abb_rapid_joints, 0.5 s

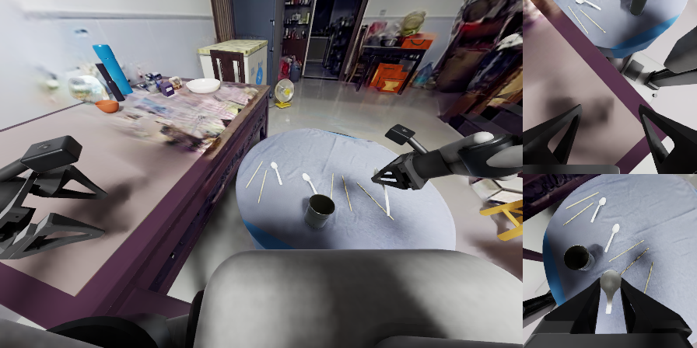R joints -67 114 -72 -140 67 30 -22, 357 -267 222, 45 35 -82, 60 -80 -2, 30. L joints -96 138 -87 -130 31 11 -78, 210 360 285, 27 -42 -87, -85 -53 0, 89. Torso joints 400. Base. Camera 63 62 531, 70 0 -71, 0 -100 0
T_ROB_R: MoveAbsJ [-67.4,113.6,-71.5,-139.9,66.5,30.1,-21.9], vmax, fine, tool0;
T_ROB_R: g_MoveTo 29.6;
T_ROB_L: MoveAbsJ [-96.4,137.7,-87.3,-129.5,30.8,10.8,-78.2], vmax, fine, tool0;
T_ROB_L: g_MoveTo 89.4;
Set_torso [400.0];
Set_base [0.0,0.0,0.0];

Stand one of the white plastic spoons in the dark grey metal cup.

T_ROB_R: MoveAbsJ [-73.2,108.2,-90.1,-139.2,57.1,-6.6,-27.8], vmax, fine, tool0;
T_ROB_R: g_MoveTo 0.0;
T_ROB_L: g_MoveTo 89.2;
Set_base [0.0,0.0,-0.1];
